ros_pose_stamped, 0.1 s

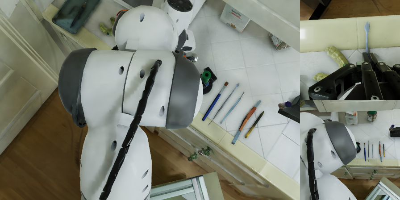R 465 -196 22, -17 22 -96, 81 58 -1, 6. Camera 109 -94 1107, 23 -5 -97, -23 -97 0
pose: {position: {x: 0.4648, y: -0.1959, z: 0.0220}, orientation: {x: -0.454, y: -0.880, z: -0.060, w: 0.128}}
gripper: {position: 0.0060}

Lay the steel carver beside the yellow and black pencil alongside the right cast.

pose: {position: {x: 0.4647, y: -0.1958, z: 0.0219}, orientation: {x: -0.453, y: -0.880, z: -0.061, w: 0.128}}
gripper: {position: 0.0200}
